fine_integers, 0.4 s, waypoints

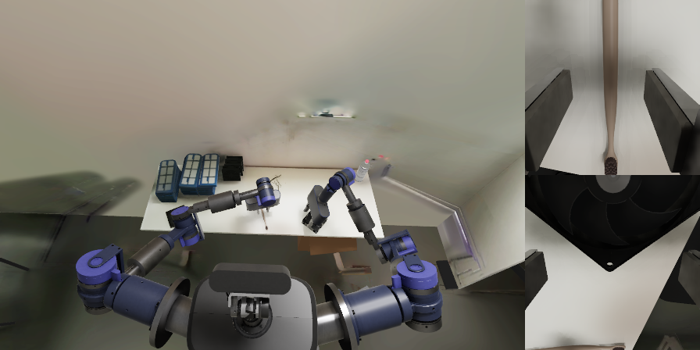R 455 -211 59, -4 25 -97, -99 -14 1, 75. L 493 8 42, 9 2 -100, 26 -97 0, 41. Camera -150 -33 1322, 56 3 -83, 4 -100 -1
45542,-21110,5874,-22430,19424,2955,7470,49344,755,4228,-31040,-4071,-1449,4053

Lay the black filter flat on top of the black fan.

45545,-21033,7278,-22379,19370,2985,7534,49456,616,5988,-31074,-3873,-1474,4024
